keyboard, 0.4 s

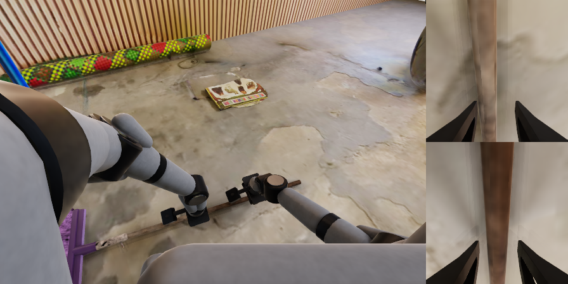R 154 737 418, -1 99 17, -33 -17 93, 38. L -60 718 346, -8 95 30, -31 -32 90, 38. Base. Camera 758, 0 72 70, 100 0 0

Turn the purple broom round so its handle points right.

R> a1 r54 s2 z31 L> d9 r51 s3 l1 z31
